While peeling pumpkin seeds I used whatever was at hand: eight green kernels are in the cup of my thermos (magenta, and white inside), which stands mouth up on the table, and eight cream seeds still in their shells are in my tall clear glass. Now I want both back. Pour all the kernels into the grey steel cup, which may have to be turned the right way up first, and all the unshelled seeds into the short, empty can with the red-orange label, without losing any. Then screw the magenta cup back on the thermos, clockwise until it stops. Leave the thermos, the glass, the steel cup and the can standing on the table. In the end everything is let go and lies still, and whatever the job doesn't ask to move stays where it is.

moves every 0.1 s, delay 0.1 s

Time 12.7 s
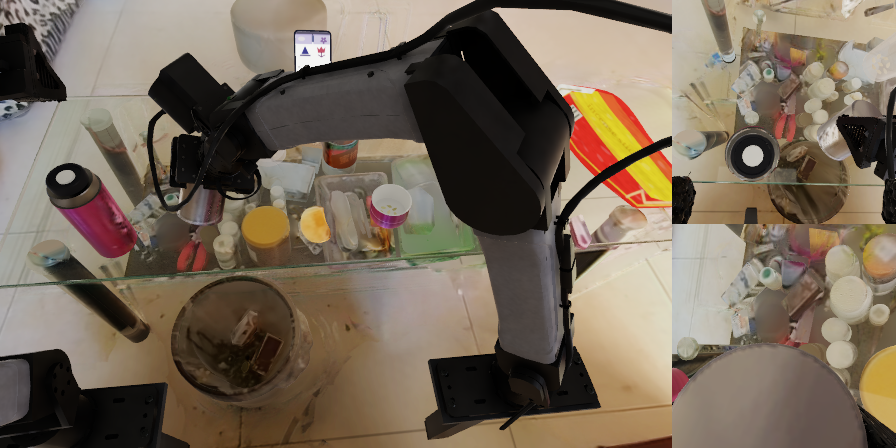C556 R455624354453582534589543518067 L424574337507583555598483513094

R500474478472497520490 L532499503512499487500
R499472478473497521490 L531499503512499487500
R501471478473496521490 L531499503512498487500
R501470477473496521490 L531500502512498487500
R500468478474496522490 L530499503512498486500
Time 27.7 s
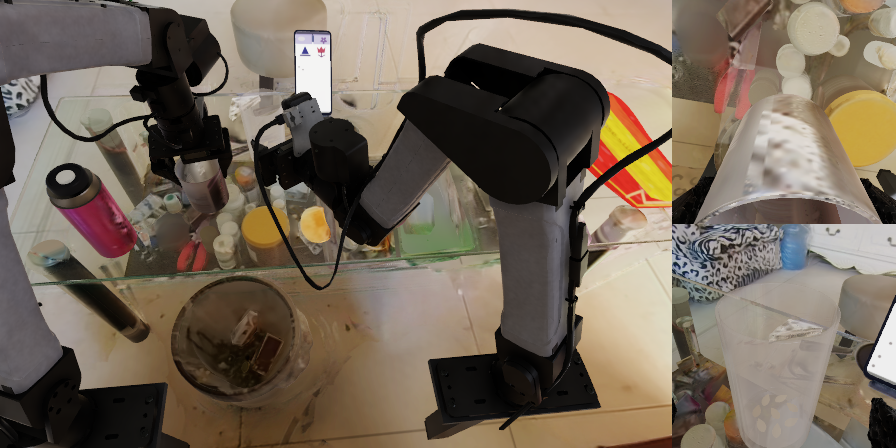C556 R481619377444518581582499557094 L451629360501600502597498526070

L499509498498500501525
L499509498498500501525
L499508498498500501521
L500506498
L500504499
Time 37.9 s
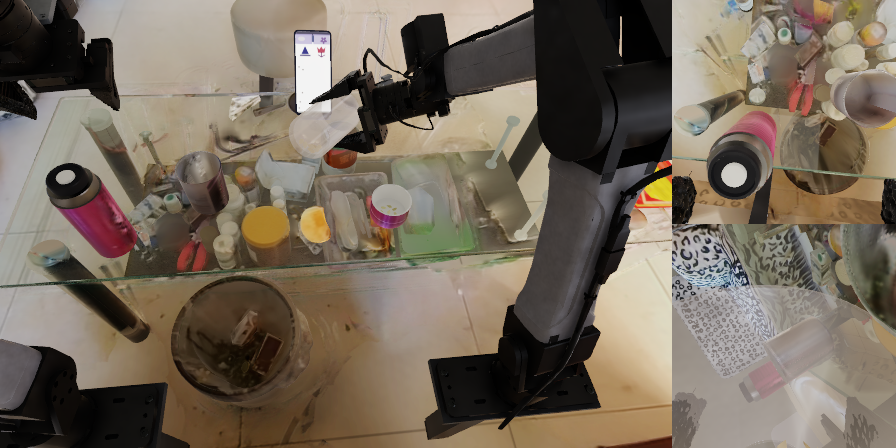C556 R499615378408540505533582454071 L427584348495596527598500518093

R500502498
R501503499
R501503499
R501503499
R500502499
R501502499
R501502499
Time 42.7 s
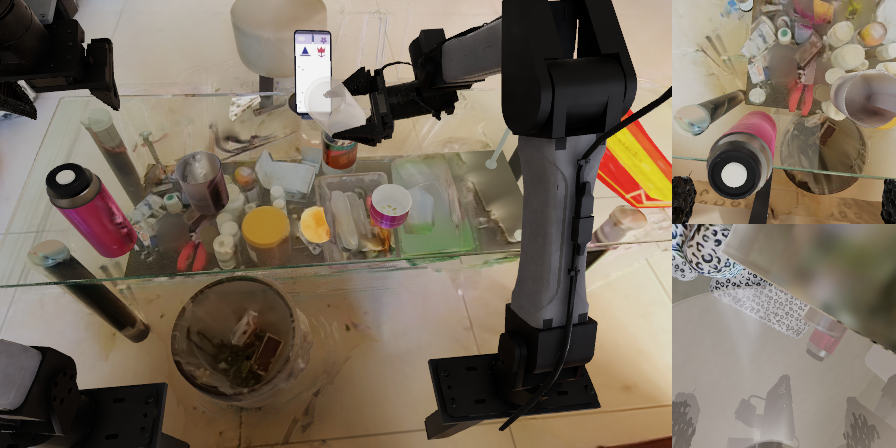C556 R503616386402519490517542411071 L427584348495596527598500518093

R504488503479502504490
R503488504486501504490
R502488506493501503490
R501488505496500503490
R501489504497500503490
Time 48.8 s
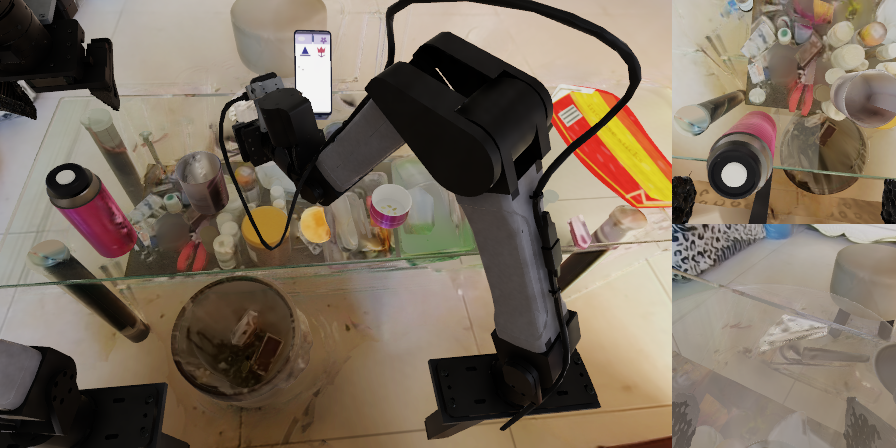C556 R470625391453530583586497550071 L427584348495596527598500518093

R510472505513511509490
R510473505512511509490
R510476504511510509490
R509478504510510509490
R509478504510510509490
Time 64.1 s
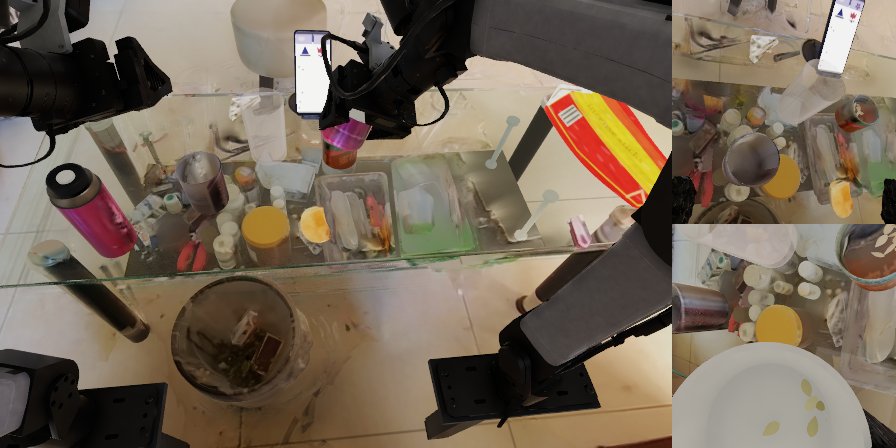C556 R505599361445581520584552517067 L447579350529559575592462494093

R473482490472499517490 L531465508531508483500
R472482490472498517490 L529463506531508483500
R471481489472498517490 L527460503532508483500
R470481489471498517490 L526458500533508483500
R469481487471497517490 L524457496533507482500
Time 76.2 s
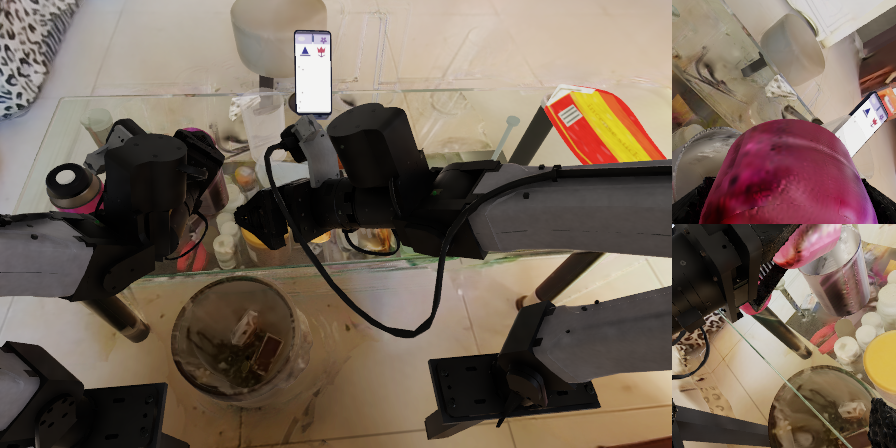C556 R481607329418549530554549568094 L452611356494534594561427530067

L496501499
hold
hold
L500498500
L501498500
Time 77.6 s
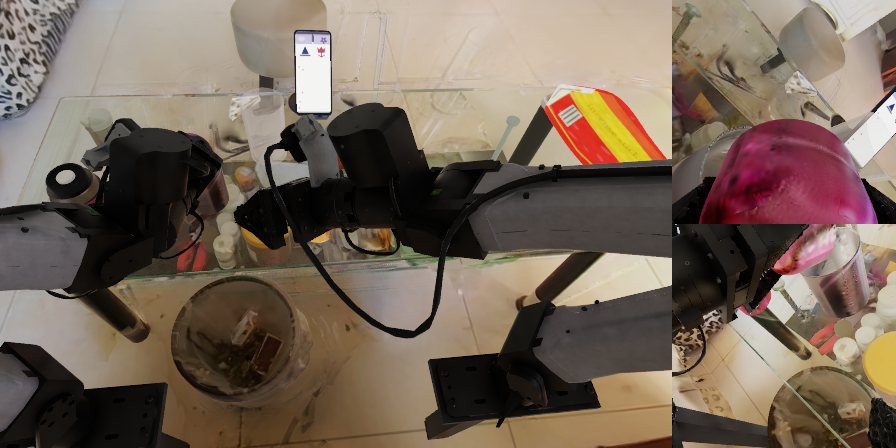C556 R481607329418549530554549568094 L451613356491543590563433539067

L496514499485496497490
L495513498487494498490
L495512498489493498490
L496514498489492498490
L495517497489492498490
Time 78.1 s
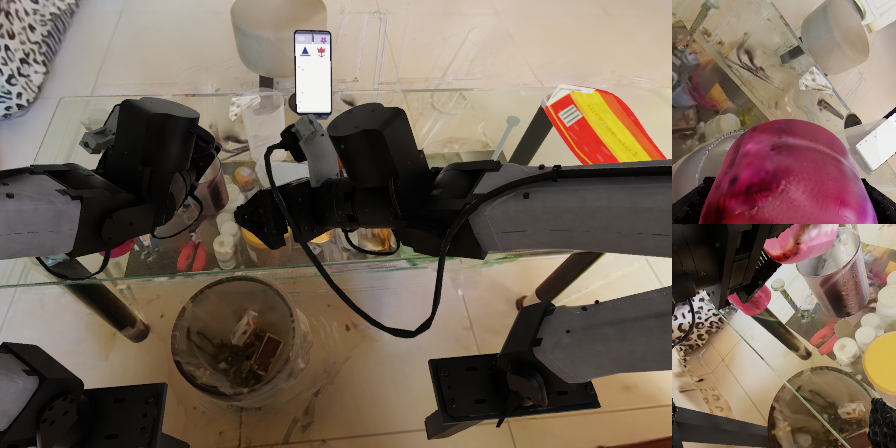C556 R481607329418549530554549568094 L451611358488552585559435548067

L495518497488492499490
L495517496488492499490
L496517497489492499490
L496517496489492499490
L496519494487492499490
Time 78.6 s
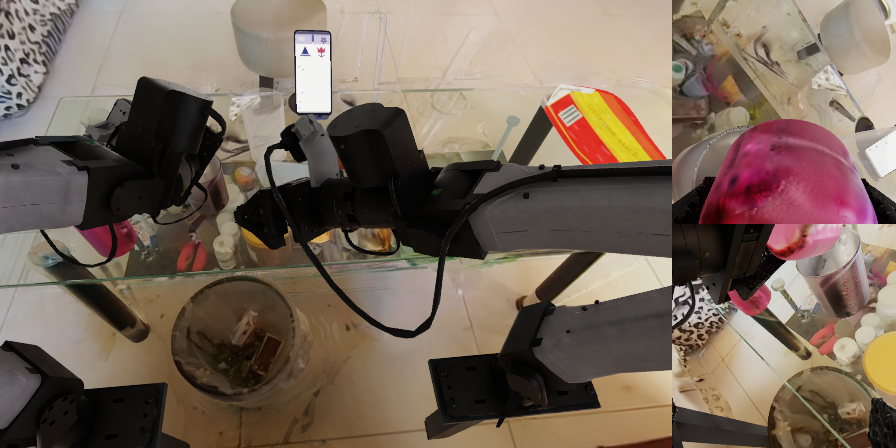C556 R481607329418549530554549568094 L451612358485559579554438557067

L496520493486492499490
L496522490483490498490
L495525488480488497490
L494525487476485495490
L494525486473483494490
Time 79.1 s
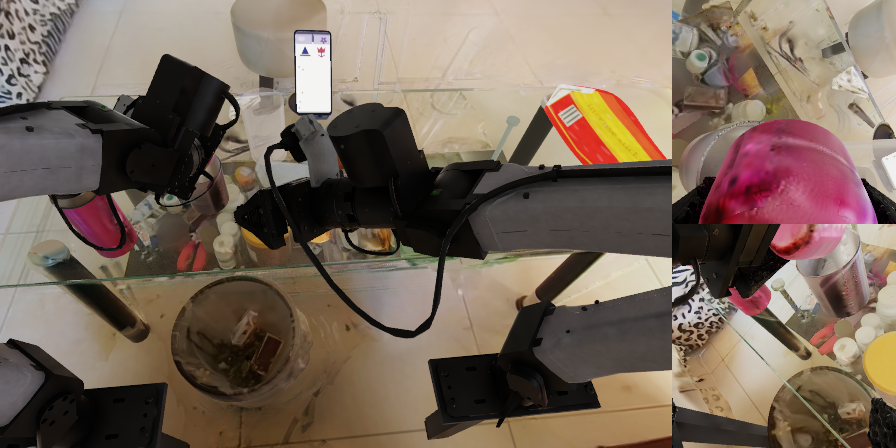C556 R481607329418549530554549568094 L451612359479570569546445570067

L495524487473482491490
L496525486473482489490
L496525484473483487490
L497525483472484485490
L498524480471485485490
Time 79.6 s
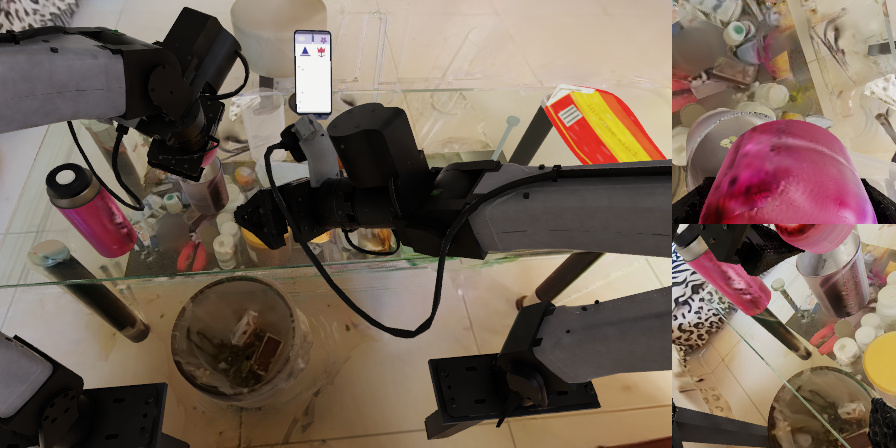C556 R481607329418549530554549568094 L451613362481585549524456586067

L499523476469487485490
R493494502505497503500 L500521472466490487490
R485487504511493505500 L502519469464492487490
R477483509519491508500 L502518469463492488490
R471484513523490508500 L501517467463492488490
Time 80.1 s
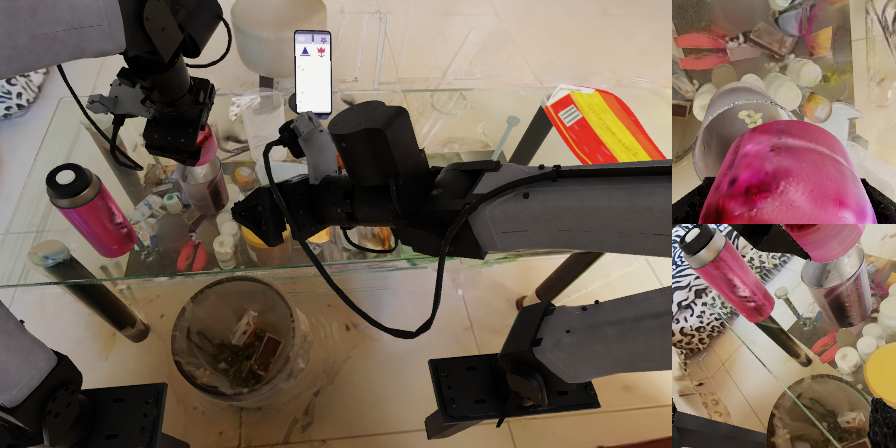C556 R479604331416544532551545573094 L451612362493597524509476597067

R466487516526491509500 L493506466467489490490
R464487516529493510500 L485495464472486492490
R463487512528494511500 L476486462478484496490
R464486508526496511500 L471485461482483499490
R466486508524498512500 L469483461485483500490
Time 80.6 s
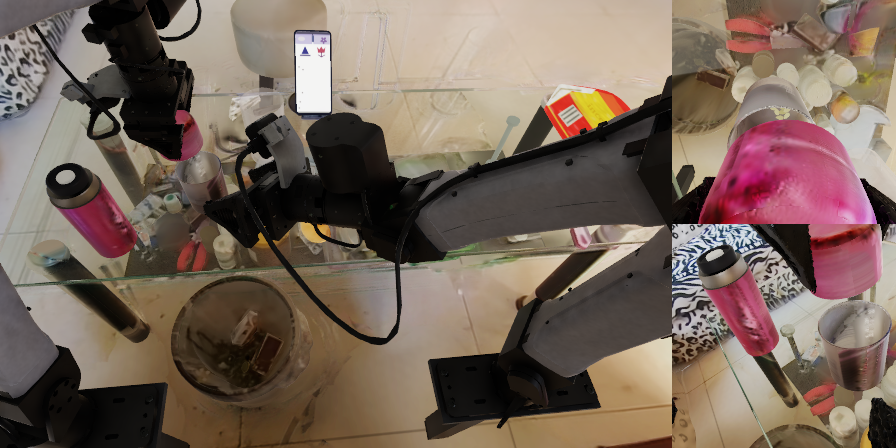C556 R468606334410529533541528587094 L444608359499600506495494600067

R475486508519500510500 L478484466488486500490
R472490508517501510500 L478478467492486499490
R467493507517502510500 L476477466494485498490
R461501506517501510500 L470477464494483498490
R460509505516502509500 L467479460495482498490
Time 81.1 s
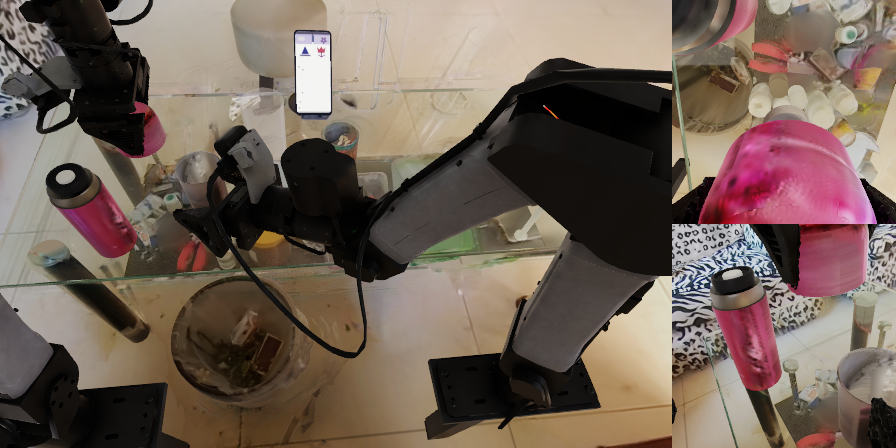C556 R456609334407516534536515592094 L434598353498600507479493598067

R461509506515503509500 L469485457494483497490
R461509505515503510500 L470490456494483497490
R463511504514503509500 L475500458492485497490
R467514504512503508500 L481506463490487496490
R472514503510503506500 L487511467489490496490
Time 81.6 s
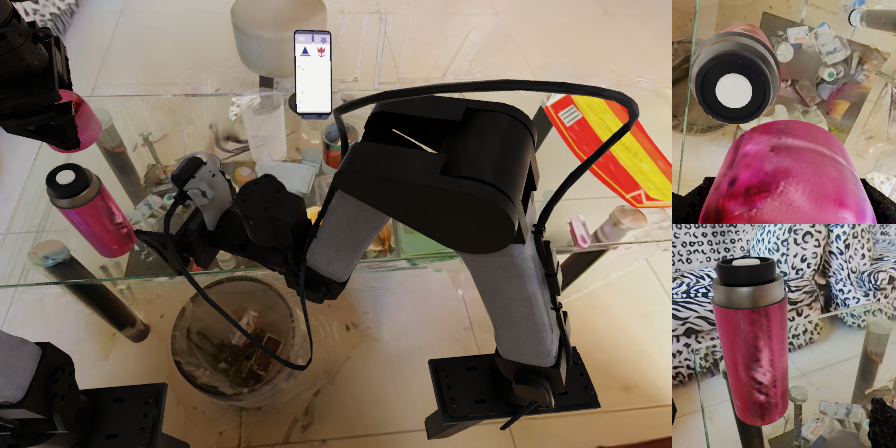C556 R441617334407505535535505593094 L420590344497599513462486592067

R477513502508502505500 L491512471489491496490
R485510503507502504500 L496512474490493496490
R488512501504501502500 L501511478490495496490
R491514500 L503513480490496496490
R490515499 L503514482489496495490
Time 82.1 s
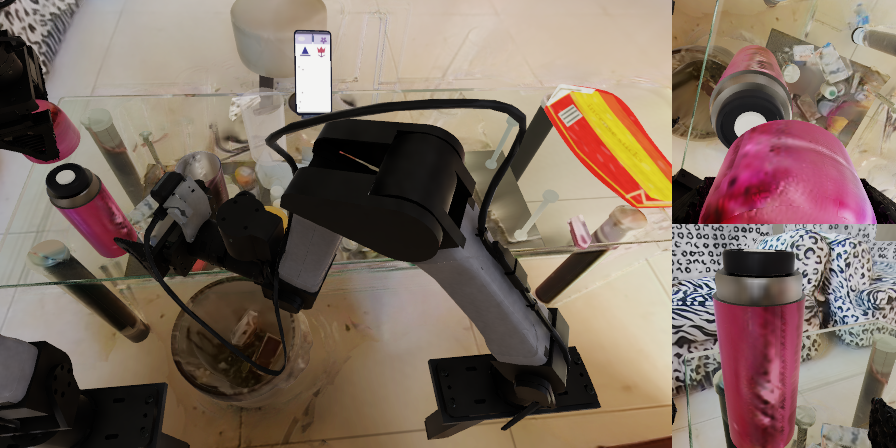C556 R435619334406498535535501594094 L416591342496599512458488590067

R491516499501500499500 L503515482489496495490
R492517499 L503514483489496495490
R493517500 L505515484489496495490
R492519499501500498500 L505516484488497495490
R493519499 L505517484488497495490
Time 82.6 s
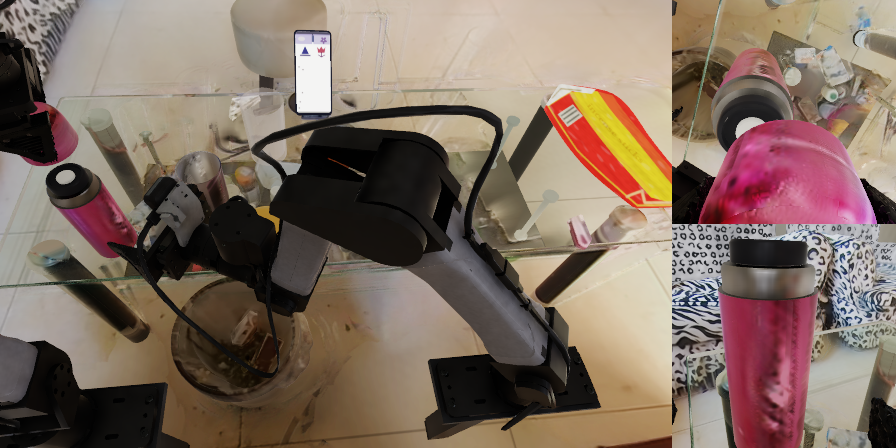C556 R432621333406498534534500594094 L416591341496599511457488589067

R495516499 L505517484488497495490
R497514500 L505517484488497495490
R497513500 L505516484488497495490
R497513500 L505516484488497495490
R497513500 L505514486489497496490
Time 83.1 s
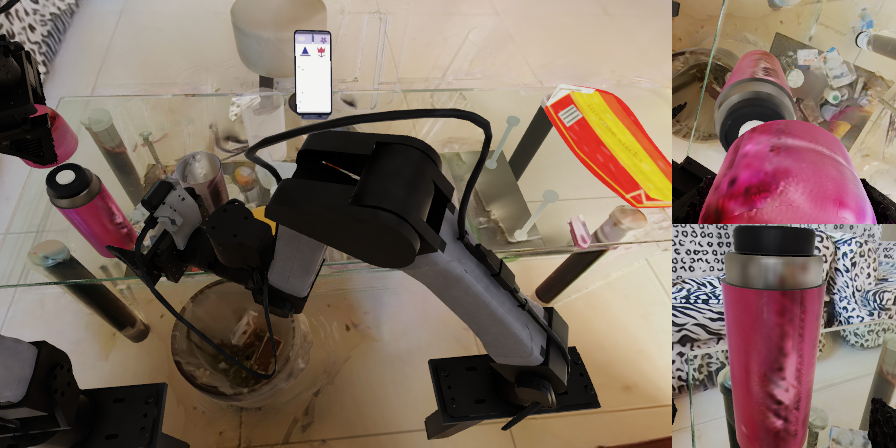C556 R431623333406498534534500594094 L416593340497600508456492589067

R499512500 L504510490492497497490
R500506501 L503504493496498498490
L502501496
R500497501 L501500498
hold
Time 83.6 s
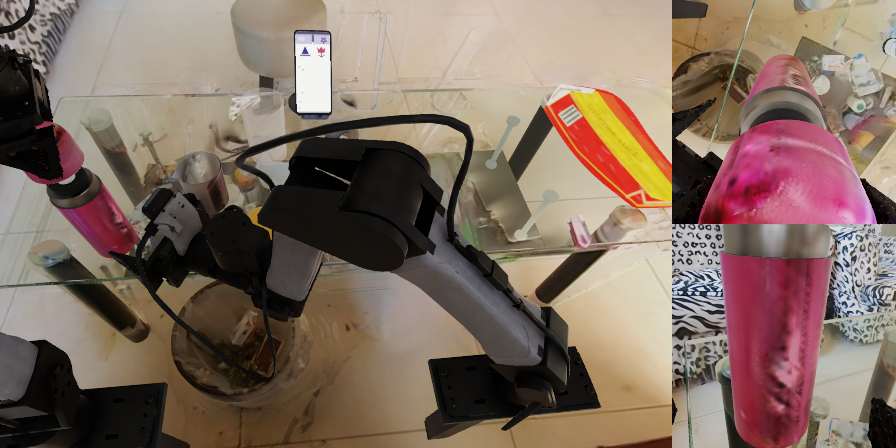C556 R431625333406499535535499594094 L417596337500600501454500589067

hold
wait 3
R496509501498499497500
R493517503497499495500
R484521506497499495500
R477526507497499494500
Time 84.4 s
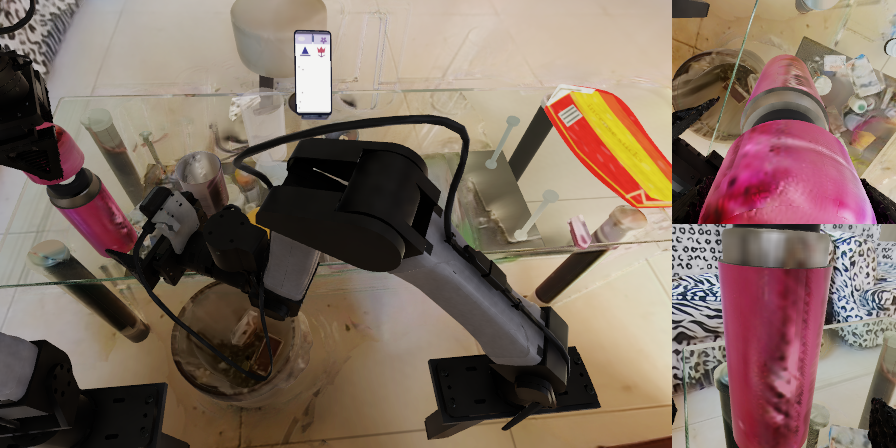C556 R429626334406498535535499594094 L417596337500600500454500589067

R473527509497499493500
R474527508497499493500
R481524505497499493500
R484523504497499493500
R486521503497499493500
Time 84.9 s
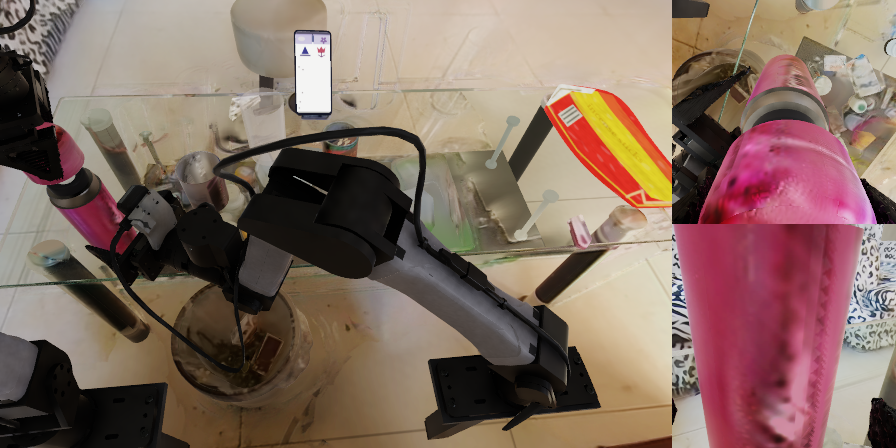C556 R419630337406498535535499594094 L417596337500600500454500589067

R485518503497499494500
R488510502498499496500
R489503502499499498500
R493504500
R496508499498499497500
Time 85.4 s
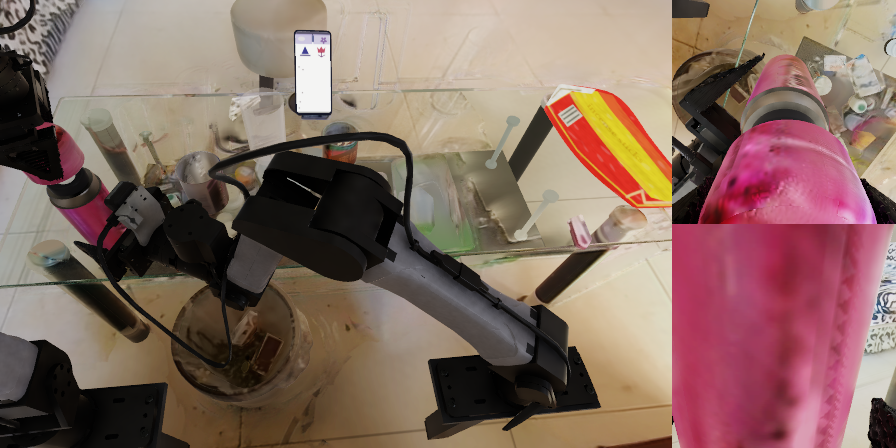C556 R415628339406495535535499594094 L417596337500600500454500589067

R498513498498499496500
R498513498498499495500
R498513498498499495500
R498511498498499496500
R498510498498499496460
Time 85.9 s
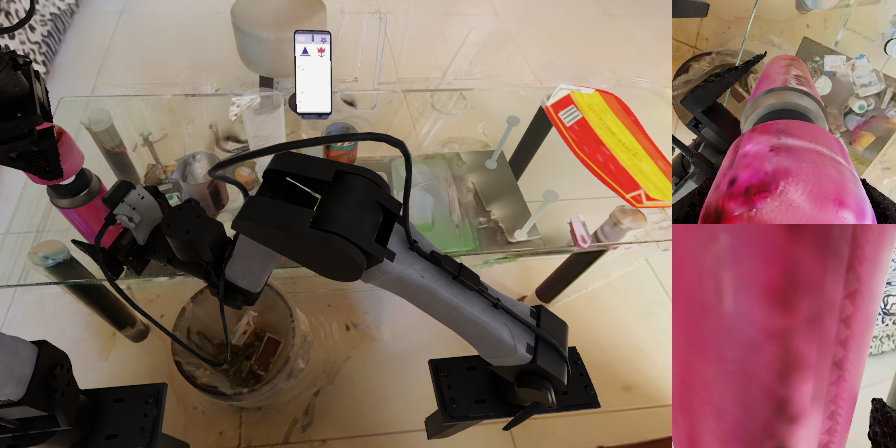C556 R414629339406497535535499594094 L417596337500600500454500589067

R499508499498499497460
R499505499499499498460
R500505499499499498460
R500505500499499498460
R500504500499500499460
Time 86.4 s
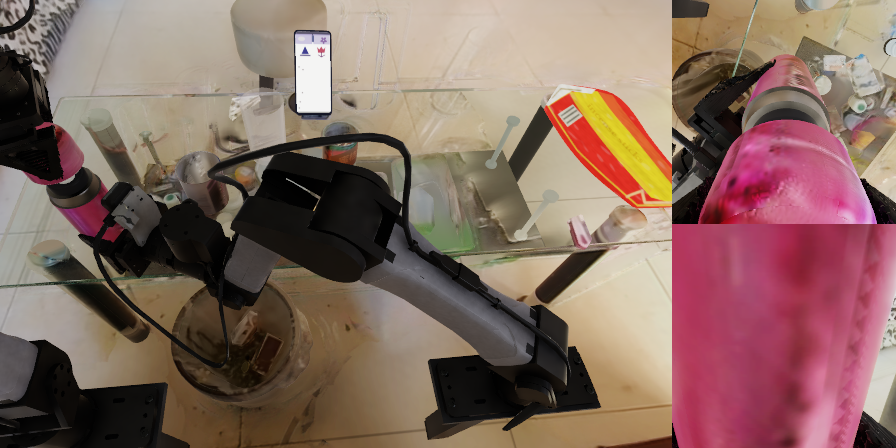C556 R414630339406498535535499594065 L417596337500600501454499589067

R500503500
R501501500
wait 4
L499501503502500500490
L499502506504500501490
L499504507504500501490
L499506508504500501490
L500507507503500500490
L500508507
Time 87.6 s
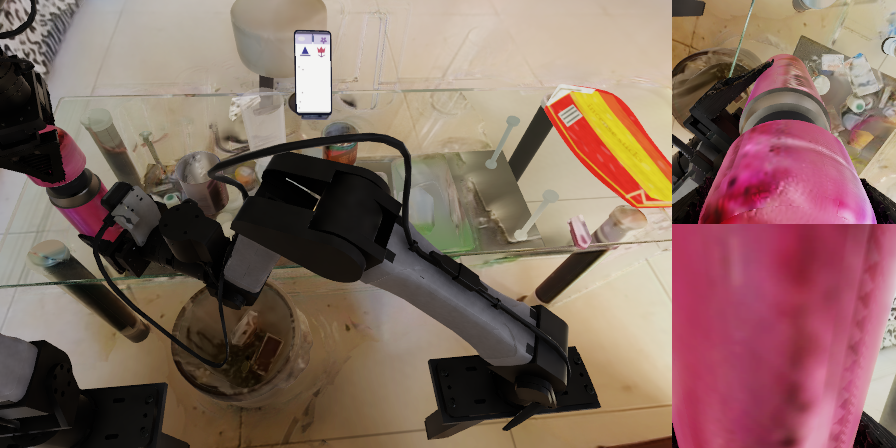C556 R414630339406498535535499594065 L417598337500600502454498589067

L500507507
L499507507
L499508507503500501490
L499509507503500501490
L499508507503500501490
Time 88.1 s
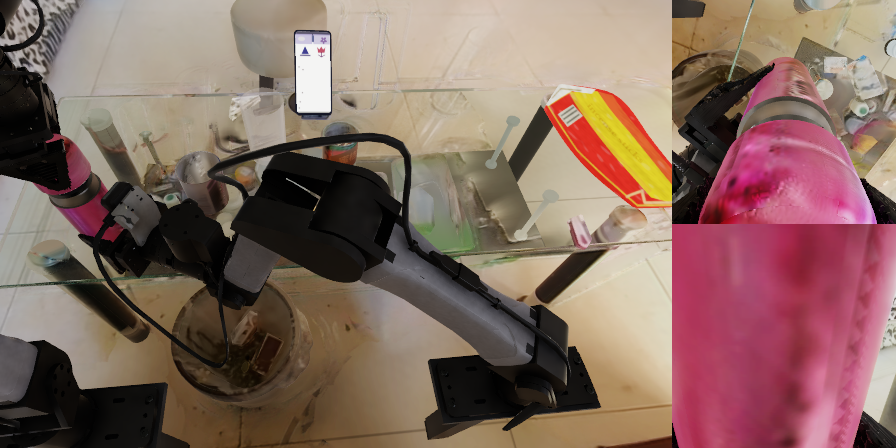C556 R414630339406498535535499594065 L417601337500600501454499589067

L499507508503500500490
L500507508503500500490
L500508508503500500490
L499508508503500500490
L499508508503500500490
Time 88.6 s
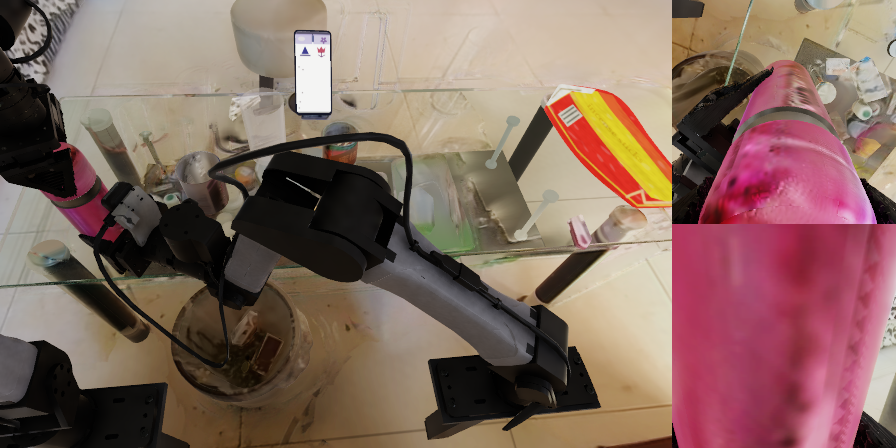C556 R414630339406498535535499594065 L417605337500600501454499589067

L499508508503500500490
L499508508503500501490
L499509508503500501490
L499509508504500501490
L499512507
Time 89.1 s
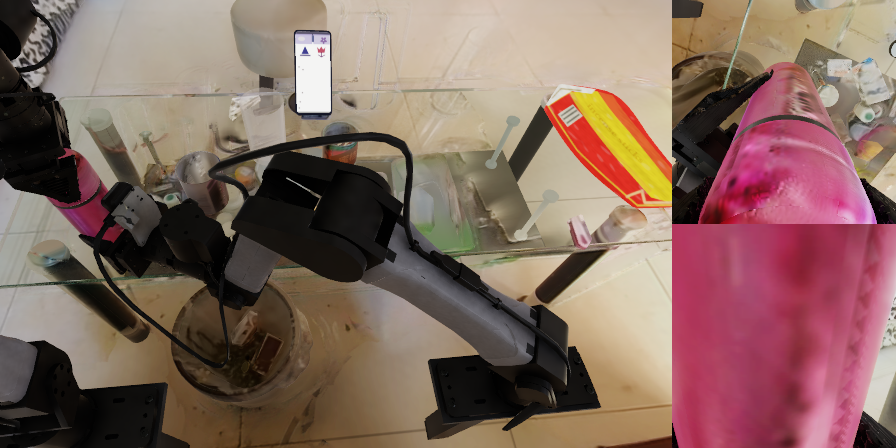C556 R414630339406498535535499594065 L417606337500600502454498589067

L499515507502500500490
L499517508
L500500500
hold
hold
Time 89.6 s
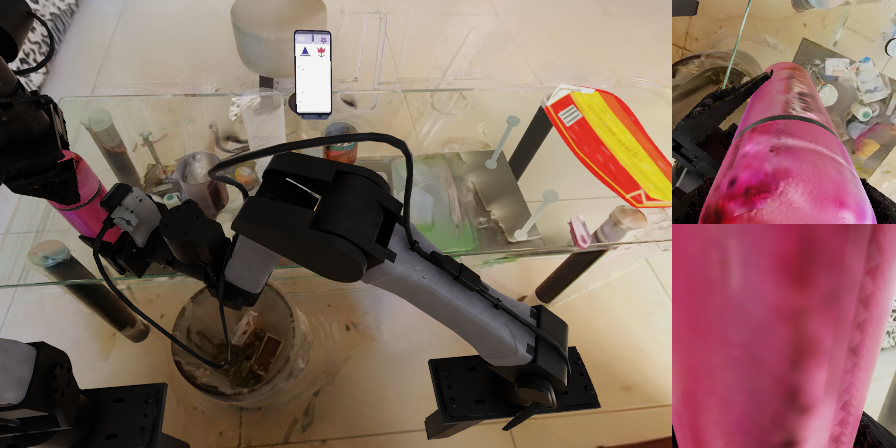C556 R414630338406498534534497594065 L417606336499600503454497589067

hold
L500501502500512501490
L499502502500525501490
L500503502500536502490
L500505502500542502490
L500506502500545502490
L500506502500546502490
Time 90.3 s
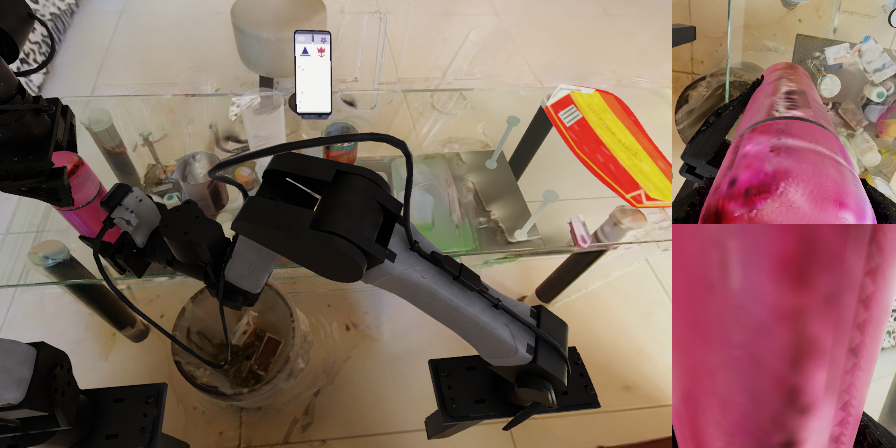C556 R414630338406498534534498594065 L417607336499600503487497599067

L500505502500547502490
L500505503500547502490
R500500502 L500506503500548502490
R500500502 L499507503500548502490
L500509503500548502490
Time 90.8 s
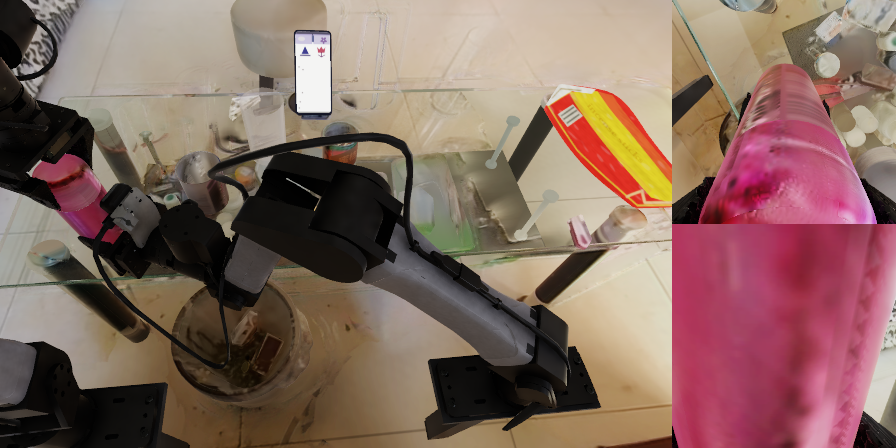C556 R414630338406498534534498594065 L417608336499600503540497592067

L500508503500548502490
L500507502499548502490
L500507502499549502490
L500507503499549502490
L500509503499548502490
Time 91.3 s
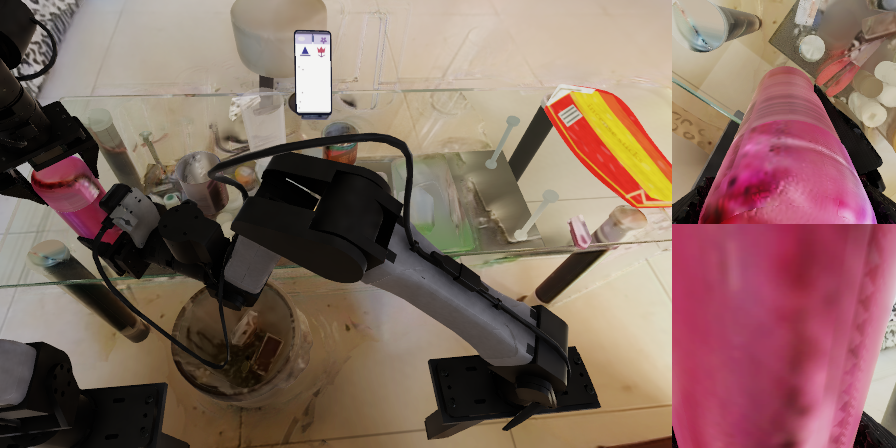C556 R414630338406499534534499594065 L417608336498600504581499558067

L500510503499549502490
L501510502498550501490
L501510501498552501490
L502509501497551501490
L502510501497551501490
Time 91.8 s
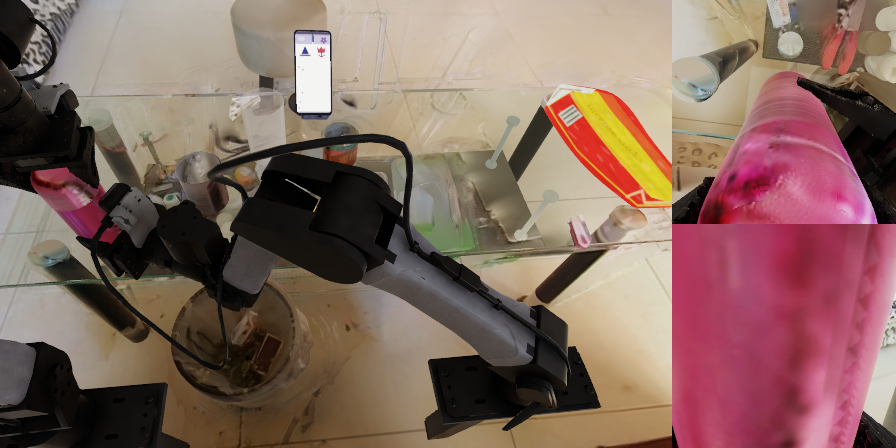C556 R414630338406499534534501594065 L417608337498600506600502510067

L501510501497551502490
R500501500503499499490 L500500500500500500490
R500502497503496498490 L500500500500500500490
R500502496503495498490
R501502497504496498490
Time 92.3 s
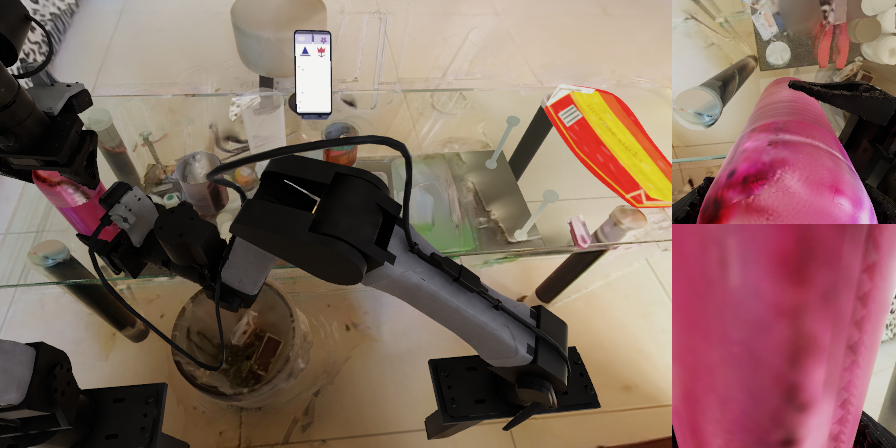C556 R414630339407499537537502593065 L417608338499600508600501497067

R501502497503496498490
R501502497503497498490
R501502497503497498490
R501497497503497498490 L500500499499501501520
R501491497503497498490 L500500499499501500520
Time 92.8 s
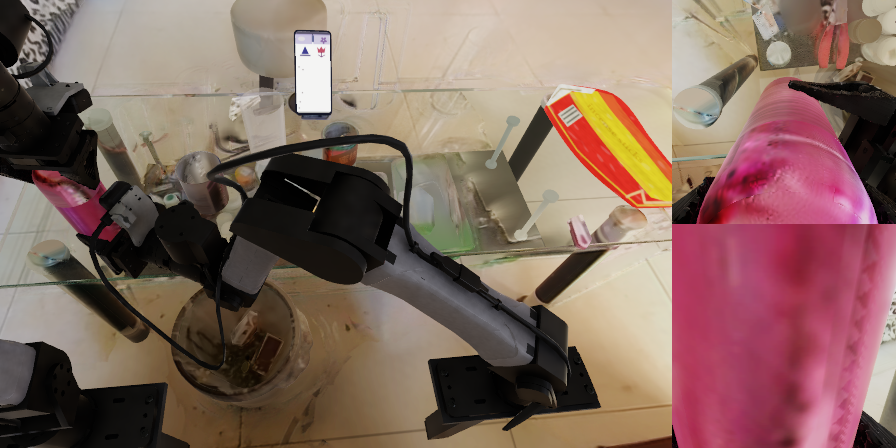C556 R414630339407499536536502593065 L416608338499600508600501497068

R501492497503498499490 L500500499499501500517
R500492497504499499490
R500492497505500500531 L500495498497500500500
R500492497505500500531 L500489498496500500500
R506489495505500500526 L500474499495499500500
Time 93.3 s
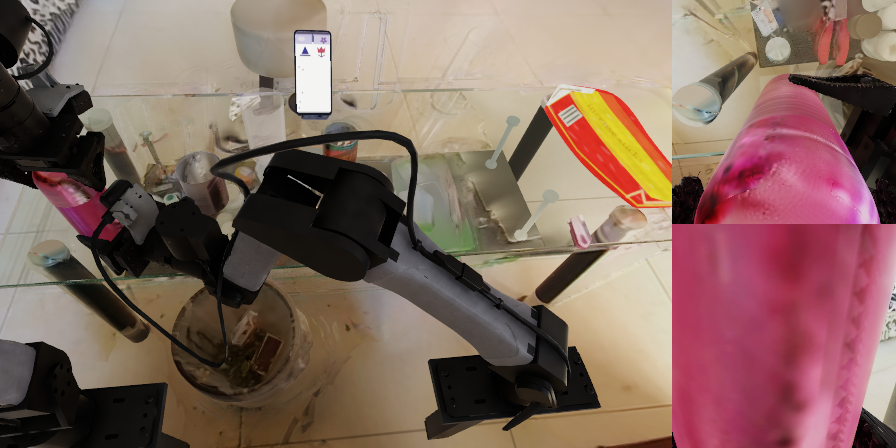C556 R414633338406505534534504594093 L417607337499600506600501496085

R511475494508500504500 L500464500494499500500
R522463490508500506500 L501463499497499500500
R527450489509500509500 L502467494500499500500
R523447491510500511500 L502477492500499500500
R517440493511500514500 L502482495502499501500
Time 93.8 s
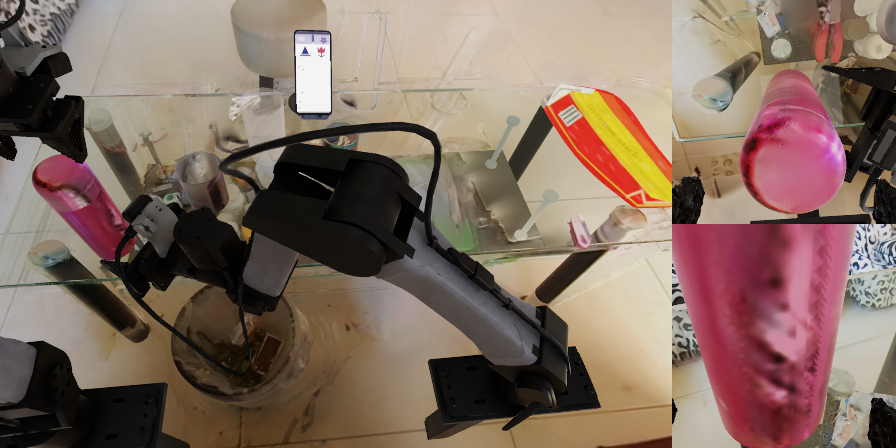C556 R426636334407515533534504594094 L416594337499600506600501497085

R513438495511500515500 L502484498504499501500
R513439495511501515500 L502485500505499501500
R510440497511501515500 L501485501506499501500
R508443498511501514500 L501486503506499501500
R505447499511501514500 L501488503505499501500
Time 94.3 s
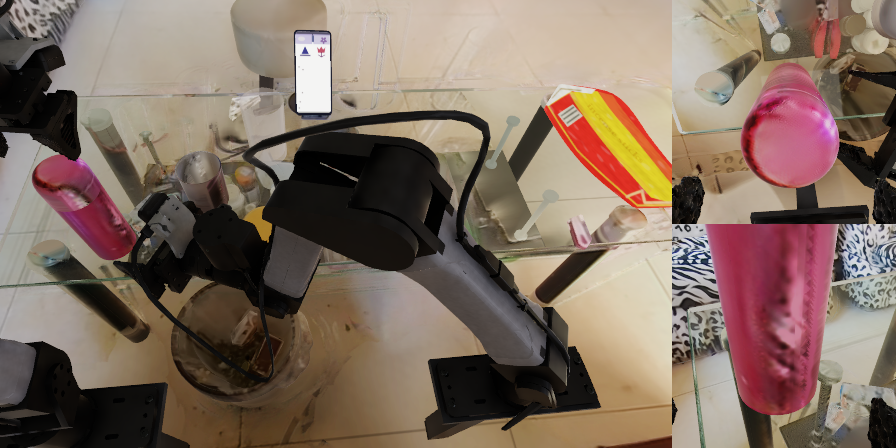C556 R431631332407514533534504594094 L417591336499600508600502496085

R503449499511501514500 L501490504504499501500
R503450500511501514500 L501491504504499500500
R504450499511501513500 L500491503504499500500
R504448499511501514500 L500492503504499500500
R503448500511501514500 L500492503504499500500
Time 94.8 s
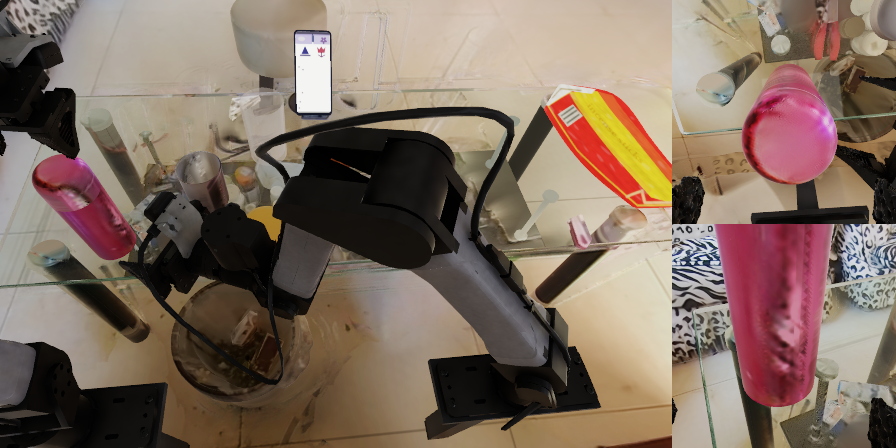C556 R434629331407514533534504594094 L417590336498600509600502496085

R501451501511501514500 L500493503503499500500
R499454501510501513500 L500495503
R498455502510501513500 L500498502
R498456502510501513500
R498456502510501513500
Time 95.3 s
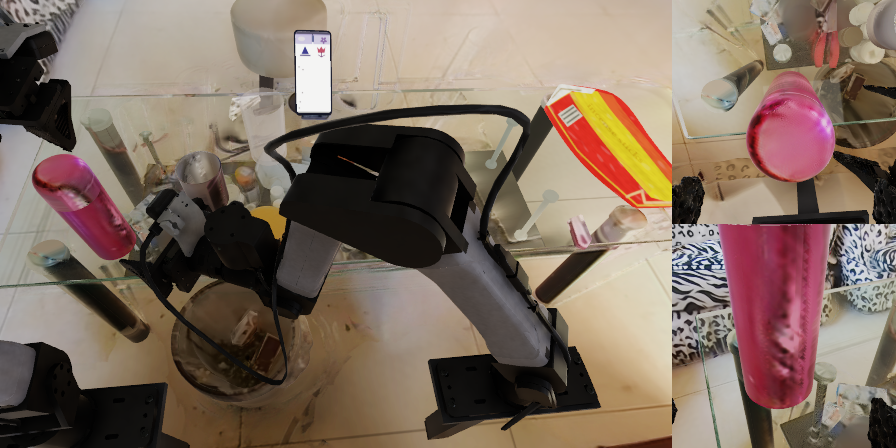C556 R435628330407513533534504594094 L417588337498599512600502496085

R498457502510501513500
R498460502510501512500
R499468501509501510500
R499479501506501507500
R500487500504501505500
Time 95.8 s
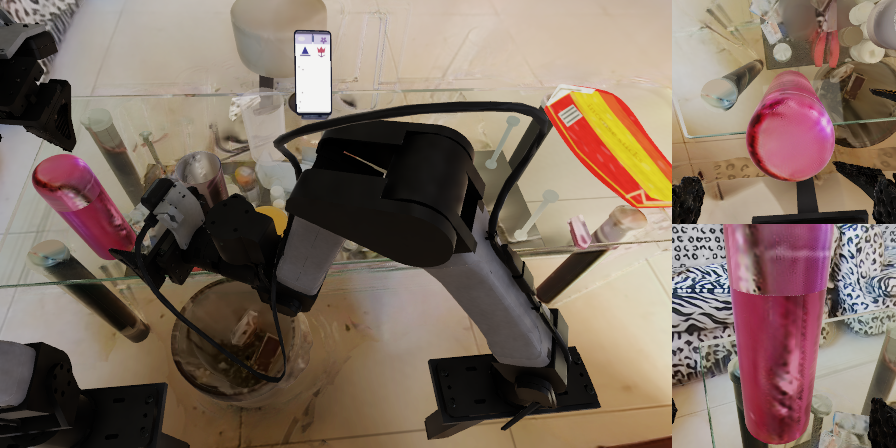C556 R434619330406503533533501594094 L417588337498599512600502497085

R500492500502501503500
R500496501
hold
hold
hold
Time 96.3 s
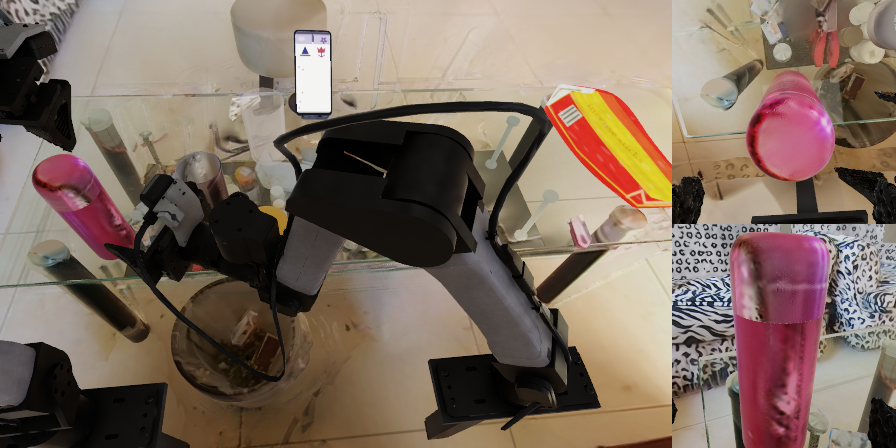C556 R434617331406499534534499594094 L417588337498599512600502497085

hold
hold
hold
hold
hold
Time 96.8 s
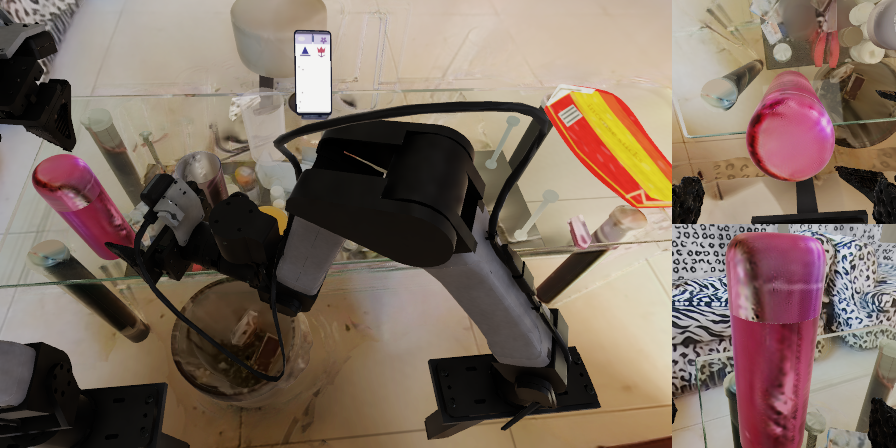C556 R434617331406499534534499594094 L417588337498599512600502497085

hold
hold
hold
hold
hold
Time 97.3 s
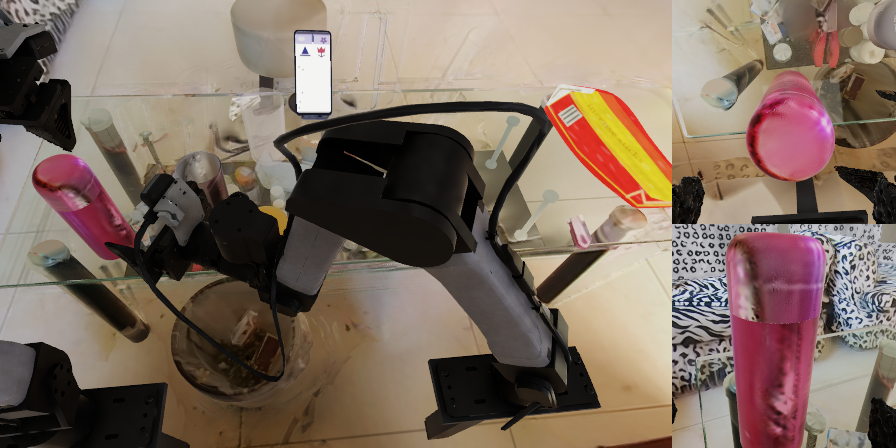C556 R434617331406499534534499594094 L417588337498599512600502497085

hold
hold
hold
hold
hold
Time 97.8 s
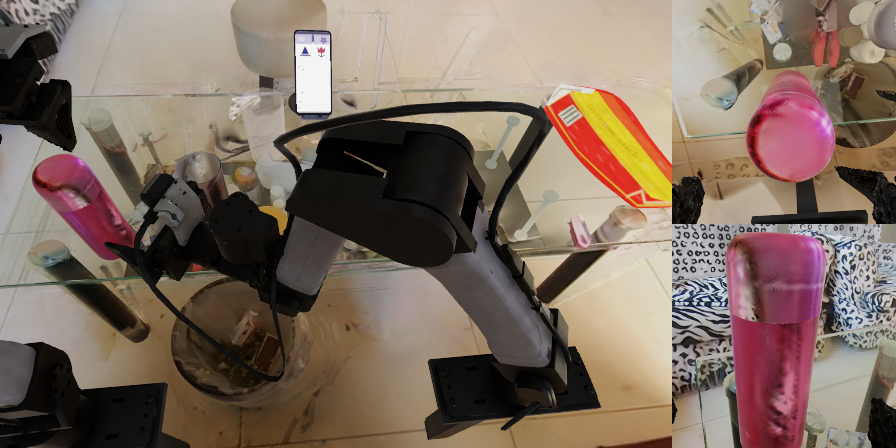C556 R434617331406499534534499594094 L417588337498599512600502497085

done
